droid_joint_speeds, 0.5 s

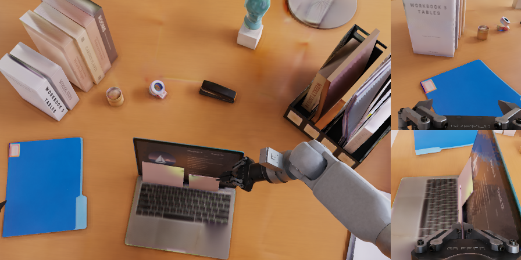R joints -151 -23 84 101 52 -2 -46, 384 -167 132, 1 71 -71, 100 -6 -5, 4. L joints 112 -69 -90 -114 -13 29 69, 291 452 152, 73 -32 -60, -38 -92 3, 102. Camera 58 -128 1302, 37 3 -93, 8 -100 0

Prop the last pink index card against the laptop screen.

[0.00, 0.20, 0.00, 0.23, -0.12, -0.07, 0.41, 0.86, 0.00, 0.00, 0.00, 0.00, 0.00, 0.00, 0.00, 0.00]
